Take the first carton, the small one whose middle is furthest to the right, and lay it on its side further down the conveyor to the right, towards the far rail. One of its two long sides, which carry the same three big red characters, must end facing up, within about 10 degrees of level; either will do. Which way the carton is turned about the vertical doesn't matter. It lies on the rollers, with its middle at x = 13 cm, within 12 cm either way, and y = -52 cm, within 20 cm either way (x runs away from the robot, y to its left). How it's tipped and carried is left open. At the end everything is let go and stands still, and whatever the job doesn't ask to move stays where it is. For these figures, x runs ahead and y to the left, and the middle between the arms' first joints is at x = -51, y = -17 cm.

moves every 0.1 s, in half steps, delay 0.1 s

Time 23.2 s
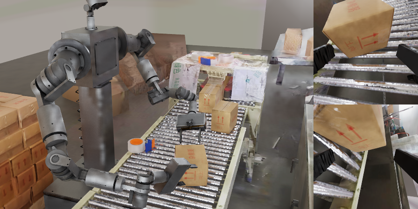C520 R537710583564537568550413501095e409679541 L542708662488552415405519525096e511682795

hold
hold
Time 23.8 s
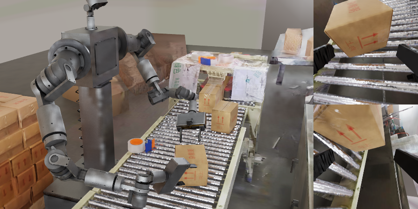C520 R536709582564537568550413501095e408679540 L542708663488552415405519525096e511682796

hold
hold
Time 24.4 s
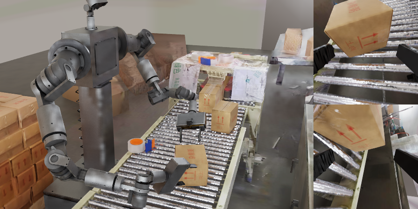C520 R536709582564537568550413501095e408679540 L542708663488552415405519525096e511682796

hold
hold
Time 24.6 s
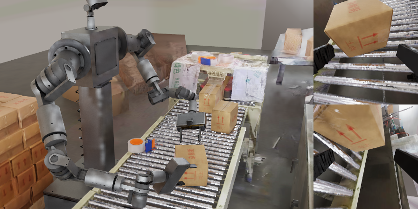C520 R536709582564537568550413501095e408679540 L542708663488552415405519525096e511682796

done
